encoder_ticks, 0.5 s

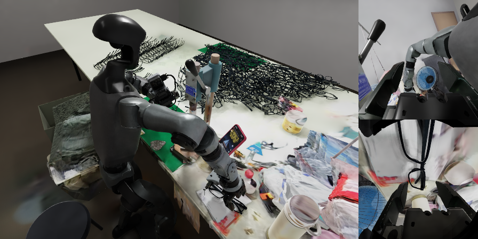R joints 87 -120 -43 6 5 2 19, 187 -409 31, 22 -29 -93, 97 19 17, 59. L joints -65 34 -74 -16 -51 -36 -31, 107 -107 287, -45 -77 44, -88 30 -38, 71. Camera -157 -570 665, 43 62 -65, 82 -57 0
3035,686,1561,2117,2102,2072,2260,59,1305,2435,1202,1870,1462,1633,1695,71

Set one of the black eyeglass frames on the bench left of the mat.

2885,884,1508,1969,1967,2065,2464,60,1305,2435,1202,1870,1462,1633,1695,72
